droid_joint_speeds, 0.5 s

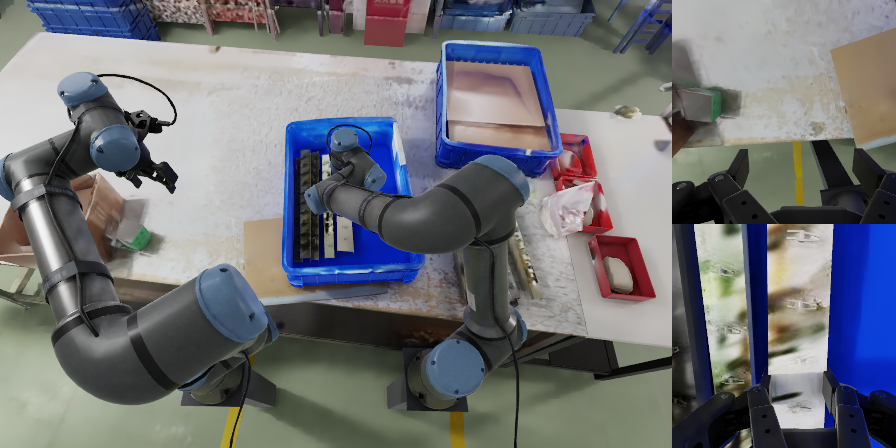R joints -53 -119 -100 -51 90 33, 568 -46 40, 0 1 -100, 6 -100 0, 43. L joints -54 -77 -100 -93 90 44, 398 430 346, 0 0 -100, -17 -99 0, 87. Camera -125 -50 1085, 50 2 -87, 2 -100 -1

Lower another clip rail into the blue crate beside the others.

[0.03, -0.03, 0.04, -0.02, 0.00, 0.03, 0.34, 0.00, 0.00, 0.00, 0.00, 0.00, 0.00, 0.00]
